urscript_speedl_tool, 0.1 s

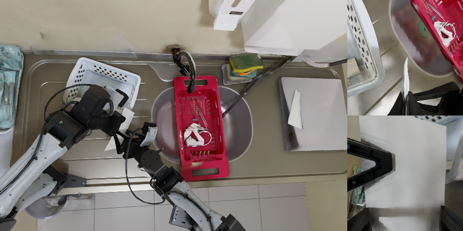R -23 841 101, -64 35 68, 60 79 14, 64. L -28 807 144, 58 79 19, 74 -43 -51, 3. Camera 979, 18 97 19, 98 -18 0

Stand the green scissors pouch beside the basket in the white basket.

speedl(in_tool([0.000, 0.003, -0.004, 0.00, 0.00, 0.00]), a=5) # right
rq_move(96) # right
speedl(in_tool([0.000, 0.000, 0.000, 0.00, 0.00, 0.00]), a=5) # left
rq_move(255) # left
